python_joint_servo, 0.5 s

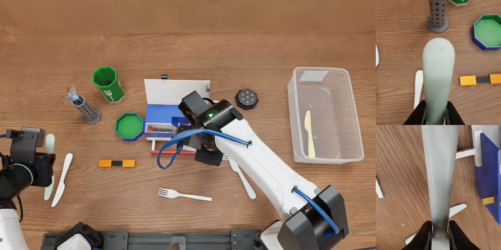R joints 36 93 78 -75 2 -40, 243 -88 138, 1 -4 -100, 97 -26 2, 16. L joints 36 52 57 -65 23 35, 212 323 212, 57 -6 -82, -9 -100 0, 17. Camera 53 -32 861, 35 1 -94, -1 -100 -1
right.servo_j([0.621, 1.629, 1.353, -1.304, 0.039, -0.696])
right.gripper.move(0.016)
left.servo_j([0.634, 0.915, 0.998, -1.136, 0.393, 0.618])
left.gripper.move(0.017)

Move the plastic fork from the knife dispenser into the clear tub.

right.servo_j([0.499, 1.387, 1.165, -1.319, 0.072, -0.593])
right.gripper.move(0.012)
left.gripper.move(0.010)
